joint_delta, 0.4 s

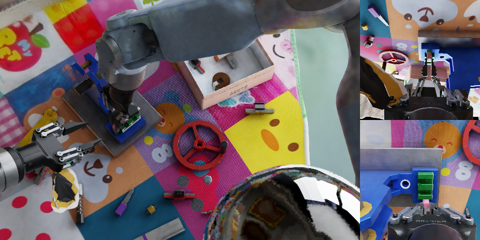R joints -139 -78 85 79 -126 25 47, 475 58 78, -8 25 -96, -95 -31 0, 12. L joints -61 -30 125 -106 103 14 -29, 440 115 174, 24 -81 -53, 96 29 -2, 46. Camera 33 93 1113, 35 -15 -92, -40 -92 0

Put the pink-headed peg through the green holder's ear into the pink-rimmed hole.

R500499500499500502501517 L535512497525407494439501
